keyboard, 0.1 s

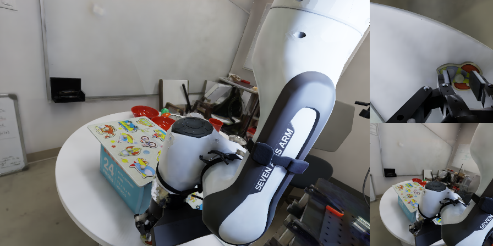R 38 466 297, -3 100 6, -92 0 -39, 31. Camera 485, 10 42 90, 97 -24 0

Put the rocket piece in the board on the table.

> r2 x1
